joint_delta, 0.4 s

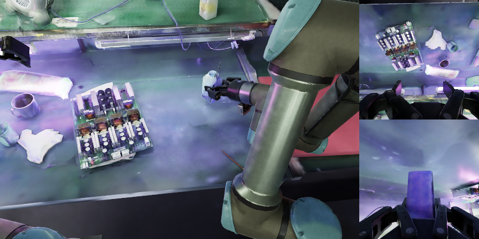R joints 66 -61 140 -214 -41 -35, 565 -189 108, 72 51 -47, -56 83 4, 54. L joints 72 -128 112 -104 -83 -14, 372 356 430, 50 -2 -87, 4 100 -1, 87. Camera -115 14 807, 60 -7 -80, -11 -99 0

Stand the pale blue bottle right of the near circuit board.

R564581514346438589460 L500500500500500500501
